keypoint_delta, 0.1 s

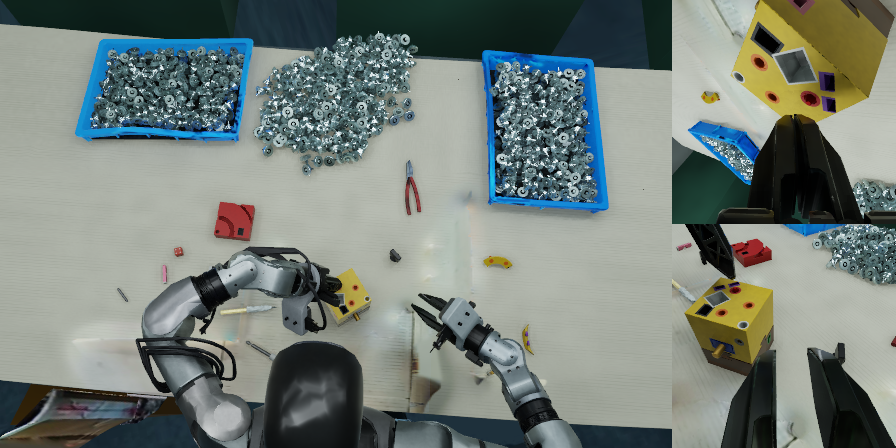R 158 1007 183, -73 35 59, 63 0 78, 16. L 10 1035 222, 55 82 12, -77 45 45, 0. Camera 1158, 1 95 31, 100 -1 0

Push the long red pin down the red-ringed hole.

R500500500503500503497500496 L501507500498501500498501500
